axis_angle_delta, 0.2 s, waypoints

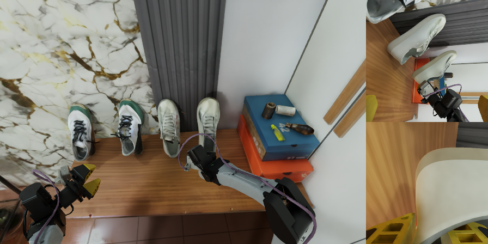R 414 -145 126, 72 -25 -65, 67 -4 75, 21. L 312 315 237, 76 -64 -11, 2 -15 99, 94. Camera -56 4 872, 69 -5 -72, -8 -100 -2

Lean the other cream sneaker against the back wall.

right position: -0.2 -1.7 -0.5; rotation: -0.38 -0.06 -0.92 5.9; gripper: 0.0
left rotation: 0.58 -0.22 -0.79 0.1; gripper: 9.4
